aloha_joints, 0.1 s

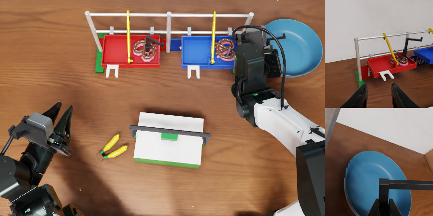R joints 18 99 52 17 43 -17, 458 -242 160, 79 -49 -37, -22 -79 57, 7. L joints 33 32 12 17 55 1, 257 257 239, 93 -36 -3, -36 -93 0, 23. Camera 28 32 901, 33 1 -94, 1 -100 -1
[0.581, 0.560, 0.202, 0.297, 0.959, 0.015, 0.26, 0.307, 1.725, 0.910, 0.293, 0.752, -0.296, 0.08]

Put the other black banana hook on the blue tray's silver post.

[0.581, 0.560, 0.202, 0.297, 0.959, 0.015, 0.27, 0.396, 1.764, 0.939, 0.439, 0.870, -0.183, 0.00]
